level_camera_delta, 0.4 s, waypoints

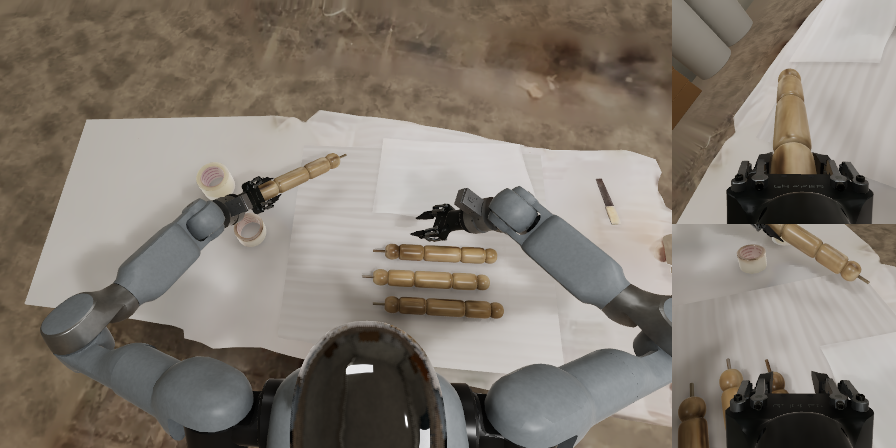R 145 1093 470, -60 76 24, 37 0 93, 46. L -246 1130 621, 44 62 64, 37 52 -77, 49. Camera 1277, -6 91 40, 100 6 0

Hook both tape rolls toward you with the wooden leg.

R500500500500500500499 L585558451484466455456
